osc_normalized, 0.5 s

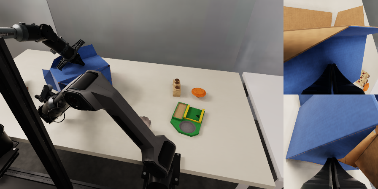R 281 135 71, 91 14 -39, 41 -42 81, 0. L 407 134 158, 45 -36 -81, 62 -53 58, 0. Camera -316 -294 630, 75 15 -64, 20 -98 1

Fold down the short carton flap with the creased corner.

[0.013, 0.003, 0.000, -0.006, -0.033, -0.004, 1.00, -0.003, 0.001, 0.001, 0.001, -0.002, 0.001, 1.00]
